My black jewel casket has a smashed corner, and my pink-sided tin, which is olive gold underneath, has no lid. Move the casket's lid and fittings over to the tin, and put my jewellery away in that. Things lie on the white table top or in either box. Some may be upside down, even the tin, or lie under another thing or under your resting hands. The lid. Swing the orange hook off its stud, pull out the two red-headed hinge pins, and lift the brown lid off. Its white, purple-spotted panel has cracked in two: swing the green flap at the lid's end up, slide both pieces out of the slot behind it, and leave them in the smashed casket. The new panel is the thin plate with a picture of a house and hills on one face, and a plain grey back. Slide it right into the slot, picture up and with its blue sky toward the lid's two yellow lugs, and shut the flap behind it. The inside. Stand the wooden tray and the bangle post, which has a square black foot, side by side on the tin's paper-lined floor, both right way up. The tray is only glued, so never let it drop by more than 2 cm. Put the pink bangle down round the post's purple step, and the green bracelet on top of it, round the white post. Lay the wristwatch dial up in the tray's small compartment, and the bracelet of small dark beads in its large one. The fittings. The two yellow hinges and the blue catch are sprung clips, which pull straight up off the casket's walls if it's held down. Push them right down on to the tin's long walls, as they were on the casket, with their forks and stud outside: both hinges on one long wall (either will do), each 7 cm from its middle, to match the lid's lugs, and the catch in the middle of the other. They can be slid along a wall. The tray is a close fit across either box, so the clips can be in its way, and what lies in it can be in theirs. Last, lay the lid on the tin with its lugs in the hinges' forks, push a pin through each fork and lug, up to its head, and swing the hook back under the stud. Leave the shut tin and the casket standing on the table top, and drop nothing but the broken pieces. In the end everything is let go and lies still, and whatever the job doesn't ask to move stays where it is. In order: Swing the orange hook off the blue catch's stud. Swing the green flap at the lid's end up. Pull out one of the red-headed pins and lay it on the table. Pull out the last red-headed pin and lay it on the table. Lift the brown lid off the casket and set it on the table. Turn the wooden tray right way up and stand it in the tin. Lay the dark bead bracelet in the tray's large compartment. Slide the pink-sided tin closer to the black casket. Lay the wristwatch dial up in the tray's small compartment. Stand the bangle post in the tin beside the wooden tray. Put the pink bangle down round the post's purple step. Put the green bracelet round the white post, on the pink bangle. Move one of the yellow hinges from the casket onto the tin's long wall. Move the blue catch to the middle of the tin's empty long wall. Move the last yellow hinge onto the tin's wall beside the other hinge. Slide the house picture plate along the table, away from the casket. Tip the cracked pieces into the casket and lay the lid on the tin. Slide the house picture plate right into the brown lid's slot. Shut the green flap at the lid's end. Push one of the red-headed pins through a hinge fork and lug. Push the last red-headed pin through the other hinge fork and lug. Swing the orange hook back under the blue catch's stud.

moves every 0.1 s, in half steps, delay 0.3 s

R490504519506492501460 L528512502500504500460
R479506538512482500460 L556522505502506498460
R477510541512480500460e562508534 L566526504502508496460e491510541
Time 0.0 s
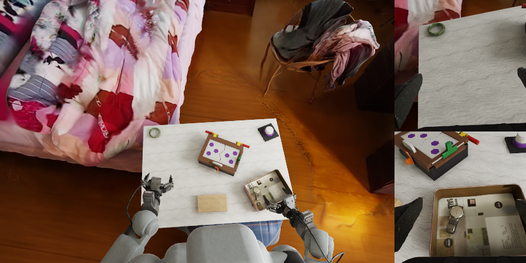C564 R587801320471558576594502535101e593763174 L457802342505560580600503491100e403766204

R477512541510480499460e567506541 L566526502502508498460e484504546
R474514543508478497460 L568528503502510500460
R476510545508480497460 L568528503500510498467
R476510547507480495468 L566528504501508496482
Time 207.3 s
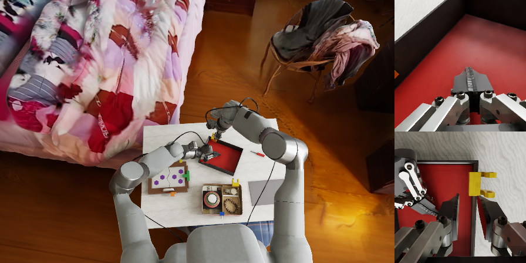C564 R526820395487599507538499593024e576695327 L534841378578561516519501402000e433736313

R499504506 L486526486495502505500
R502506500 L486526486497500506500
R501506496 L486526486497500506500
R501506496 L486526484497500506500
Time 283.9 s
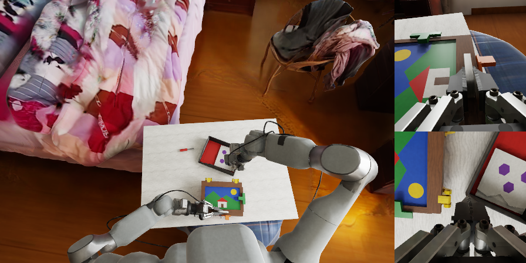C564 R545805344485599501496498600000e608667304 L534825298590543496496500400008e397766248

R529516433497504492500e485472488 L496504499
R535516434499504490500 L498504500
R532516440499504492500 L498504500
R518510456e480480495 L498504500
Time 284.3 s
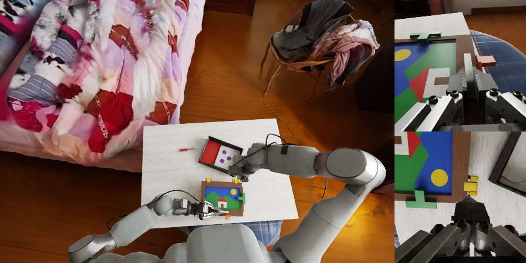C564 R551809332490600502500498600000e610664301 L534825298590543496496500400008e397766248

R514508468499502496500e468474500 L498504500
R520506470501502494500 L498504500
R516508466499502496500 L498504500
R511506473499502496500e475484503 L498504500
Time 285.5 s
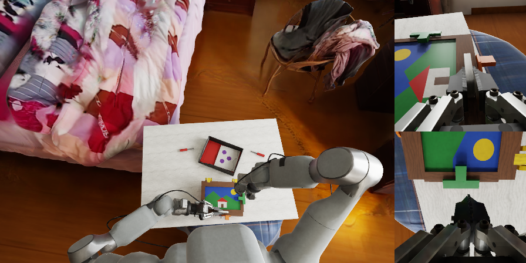C564 R560813315499600502504499600000e601656300 L534825298590543496496500400008e397766248

Re490496503 L498504500
Re490496503 L498504500
L498504500
L498504500
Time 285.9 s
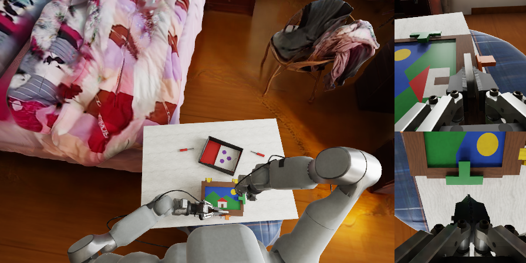C564 R561813314500600501504499600000e600655300 L534825298590543496496500400008e397766248

L498504500
L498504500
L498504500
L498504500
L498504500
L498504500
L498504498
L498504500
R500522498 L498504500
R501546496502498500500 L498504500
R501556492 L498504500
R501554492 L498504500
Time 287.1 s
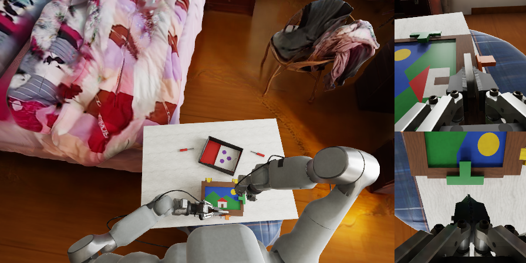C564 R561814314500600501504499600000e598656301 L534825298590543496496500400008e397766248

R500546498 L498504500
R500538498 L498504500
R498526500 L498504500
R494518499 L498504500
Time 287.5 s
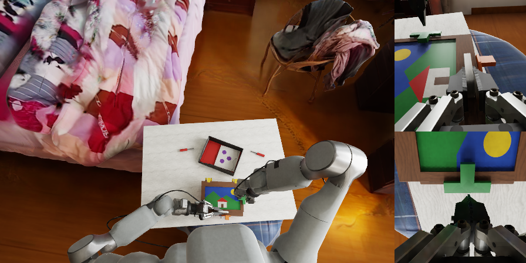C564 R562824313500600502504498600000e597663307 L534825298590543496496500400008e397766248

R500506502 L498504500
R508496501 L498504500
R504476501 L498504500
R498458500 L498504500
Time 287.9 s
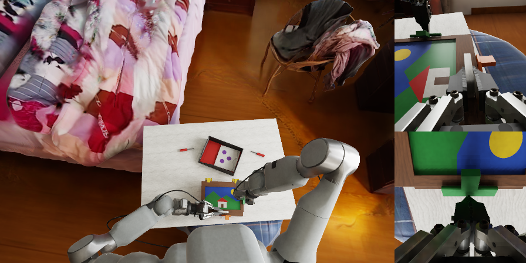C564 R562829313500600502504498600000e597667310 L534825298590543496496500400008e397766248

R494450499 L498504500
R494452499 L498504500
R472472500 L498504500
R451490502 L498504500
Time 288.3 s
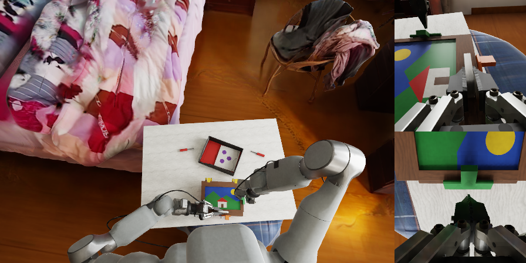C564 R562823313500600502504498600000e597663308 L534825298590543496496500400008e397766248

R443498503 L498504500
R443500503 L498504500
R465526504 L498504500
R488550500 L498504500
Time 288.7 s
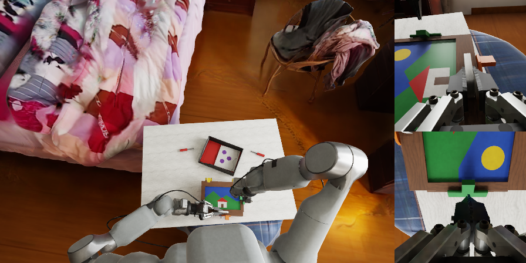C564 R556818313500600502504498600000e595660306 L534825298590543496496500400008e397766248

R515532496 L498504500
R527506497 L498504500
R528494500 L498504500
R528496500 L498504500
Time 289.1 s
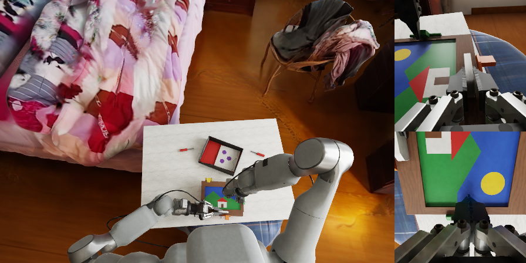C564 R550823314500600502504498600000e591664311 L534825298590543496496500400008e397766248

R527498497 L498504500
R521496497 L498504500
R510494497 L498504500
R502494498 L496504499
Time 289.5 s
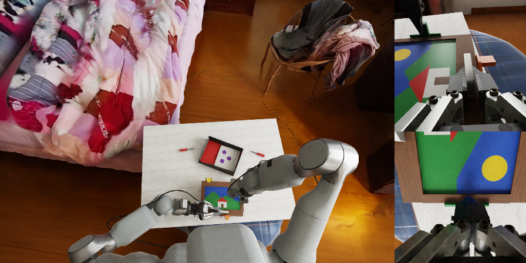C564 R555823314499600502504498600000e593664309 L534825298590543496496500400008e397766248

R502486498 L496504499
R502478496 L498504500
R502474498 L498504500
R502474498 L498502500
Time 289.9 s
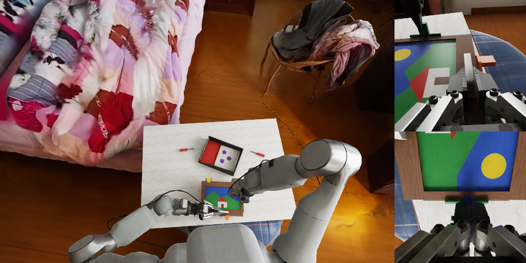C564 R555822313499600502504498600000e594662308 L534825298590543496496500400008e397766248

R514472500 L496502499
R524470499e506466467 L496504499
R529470498e507466465 L498504500
R529470498 L498502500
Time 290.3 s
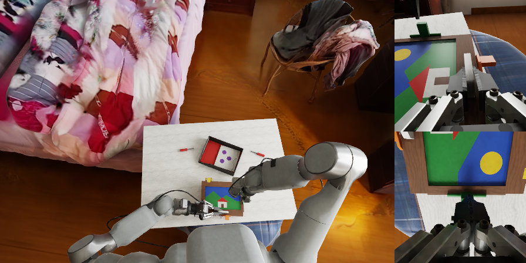C564 R556817313500600502503498600000e595658304 L534825298590543496496500400008e397766248

R516482498 L498502500
R504494501 L496504499
L496504499
L498502500
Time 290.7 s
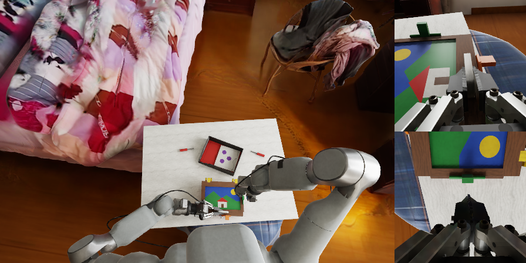C564 R561811313500600502504498600000e597652298 L534825298590543496496500400008e397766248

L498502500
L496504499
L496504499
L498502500
L498502500
L496504499
L496504499
L498502500
L498502500
L498504500500500500514
L498504500500500500510
L498502500500500500508
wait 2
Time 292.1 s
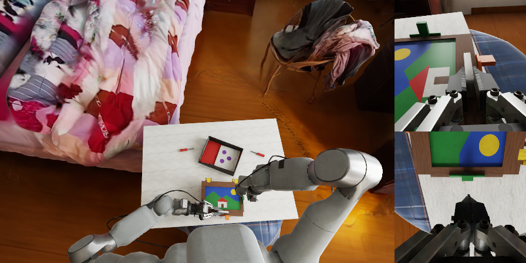C564 R561811313500600502504498600000e597652297 L534825298590543496496500400012e397766248

hold
L486484502
L473464503
L469448502
L478436501
L492454499
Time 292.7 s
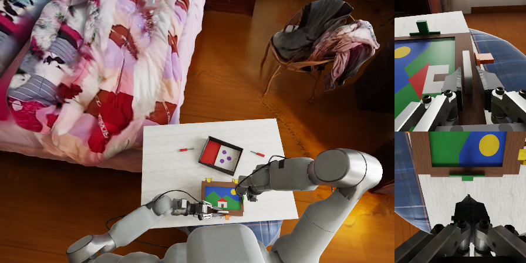C564 R561811313500600502504498600000e597652297 L532825298590544496496499400016e396765247

L504474499
L508484497
L506486499
L506484499
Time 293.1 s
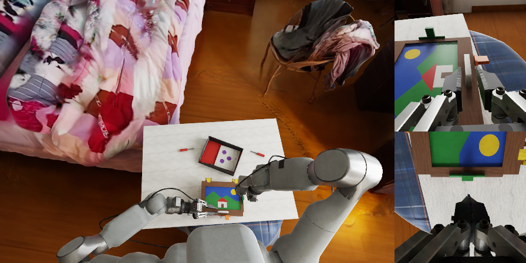C564 R561811313500600502504498600000e598652297 L527818298589545497497499400017e391759246

L506484497
L508486497
L508486497
L508484499
L508484499
L508486497
L508486497
L508484499
R513508522501504506526 L493486525500500500509
R527516544502506512526 L478486550499498504509
R539522557504510513520 L469486569503496506506
R527514540503508508506 L482486546
R525514538501508508500e538524499 L480486546501498504500
R528518548502508512500 L475486553499498508500
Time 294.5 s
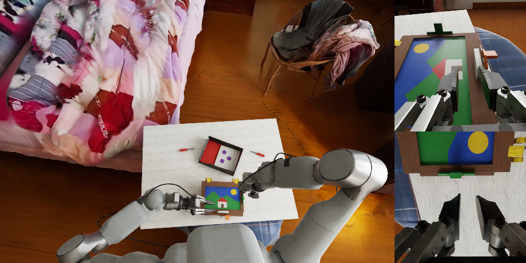C564 R564813318494600503506497600023e602654297 L523818304588548497498498400024e391759248

R537522559502510512500 L471482569503496508500
R527516540501506508500 L484484546
R527516540503506508500 L483486542501500504500
R530518546502508512500 L477488552499500506500
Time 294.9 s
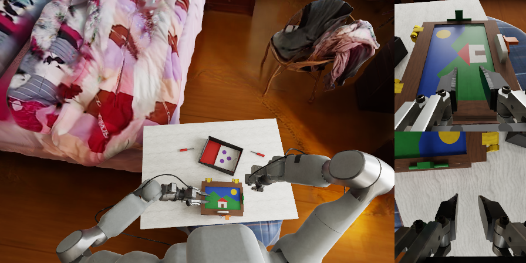C564 R569816327486599505511497599026e610659297 L516819315584554499501497400024e391757252

R539522557502510512500 L471484569503496508500
R529514542503506506500 L484486546503498504500
R529516540503506506500e533532496 L485486542501500504500
R528518546502508512500e539544497 L477490552501498506500
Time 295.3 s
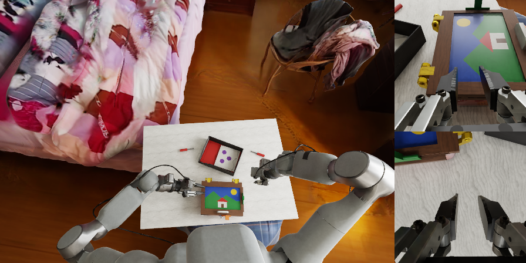C564 R574819336478597507516496599026e616665297 L510819325581559500503497400024e392757256

R537522559502510514500 L469488567503496508500
R525514541503506508500 L484486544
R527514542503508506500 L484486544501500504500
R526516550502508512500 L477490552501500508500
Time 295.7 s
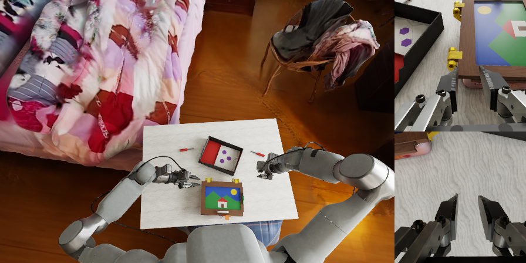C564 R579822344471595510521497598026e622672297 L504819335576565502505497400024e393756261

R539522559502510512500 L471488567503498508500
R529516542503506506500 L484488544
R527516542503506508500e518540502 L485490542501498504500
R526516550502508512500e520552505 L477492552501500506500
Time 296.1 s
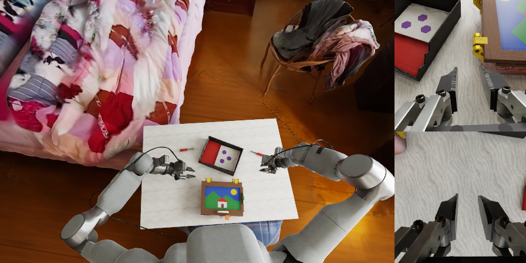C564 R584825353464593512526497597026e626679298 L498819346572569504507498400024e395754267

R539522559504510513500 L474488565501500508500
R525514541503506508500 L484490544
R529516540501506508500 L485490542501498504500e515500524
R530518550502508512500 L477494552501498506500
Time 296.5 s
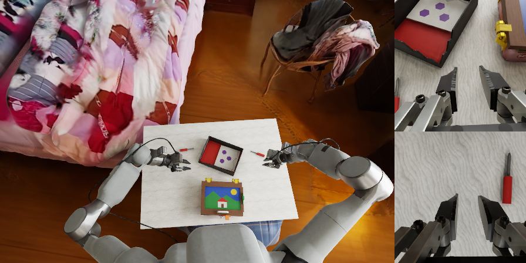C564 R589828362458589516530498595026e629688300 L492819356567574505509498400024e397753273

R541524560505510511500 L474488565501498504500
R529516540503506506500 L484488546
R516508518 L485502542501500504500
R501500506 L480512550501500508500
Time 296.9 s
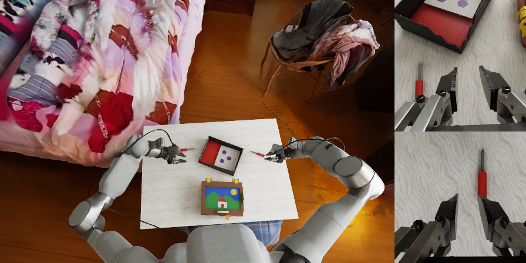C564 R594831371451585519535499594026e629697302 L486819366563577506512498401024e401752279

L477512556501500508500
L487506541
L495514526502500502500
L498522518502500502500e510492515
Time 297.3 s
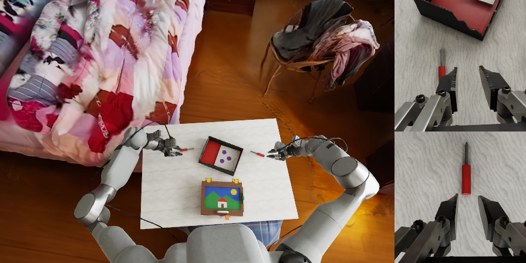C564 R597833375450584521537499593026e629701303 L480822376558581507514499401024e405751286

L502524514502500502500e510492515
L503518510
L507512509502502500500
L507508509
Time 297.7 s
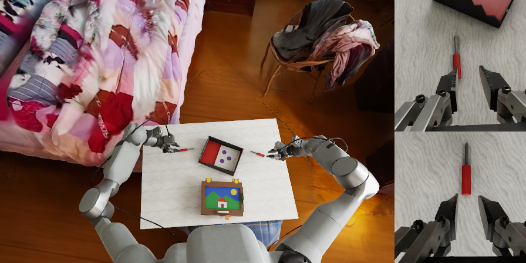C564 R597833375450584521537499593026e629701303 L477827382555583508516499401024e408750290

L509504507502504500500
L507502505
L509500505
L507502505500502498500
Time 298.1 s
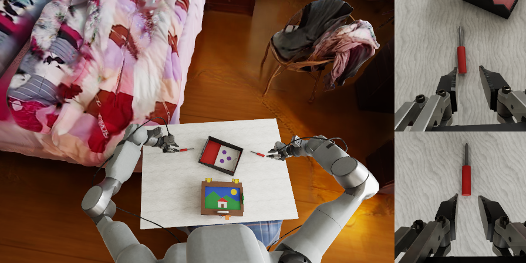C564 R597833375450584521537499593026e629701303 L475831383553584508516500401024e410750292

L509502505
L510498503
L512494502
L512492500
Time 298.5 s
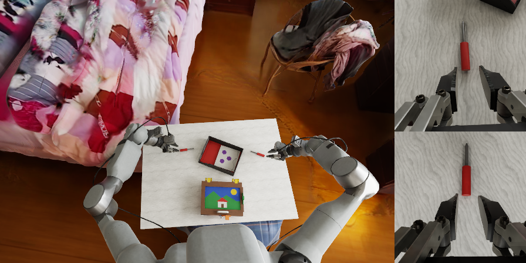C564 R597833375450584521537499593026e629701303 L475833384553585508516499401024e411750293

L514492500
L512492500
L512492500
L512490498
L512490498
L510492499
L508494501
